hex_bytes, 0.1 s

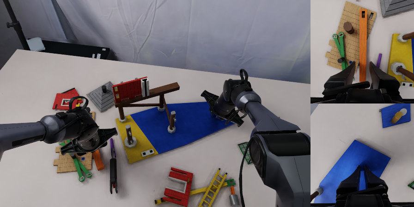R 222 710 496, -2 96 28, 72 21 -66, 9. L -199 683 354, -11 97 23, 91 1 42, 38. Camera 734, 0 79 61, 100 0 0

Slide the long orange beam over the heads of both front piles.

7FD7FC7F9800800800EB4800800800800800800A03
